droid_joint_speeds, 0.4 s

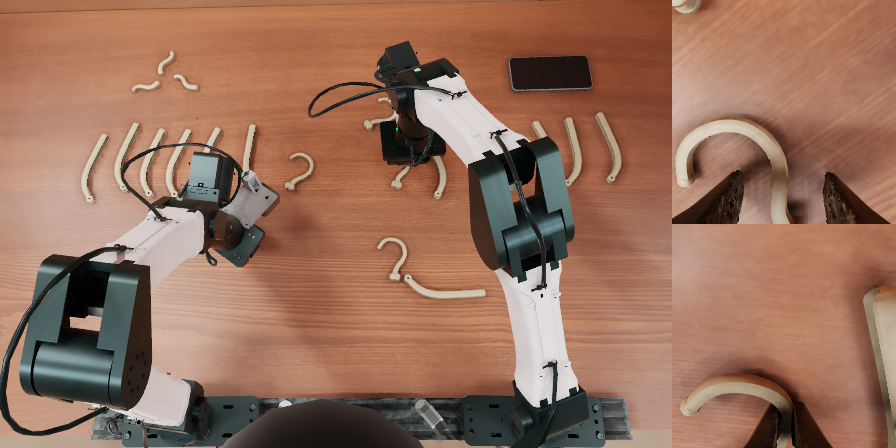R joints 21 138 109 -60 0 17, 433 -90 13, 1 0 -100, 6 -100 0, 9. L joints -8 97 43 -24 6 29, 293 191 14, 20 -14 -97, -60 -80 -1, 39. Camera 13 11 930, 31 3 -95, 0 -100 -3

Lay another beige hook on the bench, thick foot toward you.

[-0.01, -0.13, 0.11, -0.19, 0.00, -0.01, 1.00, 0.02, -0.15, 0.23, -0.35, -0.05, -0.07, 0.58]
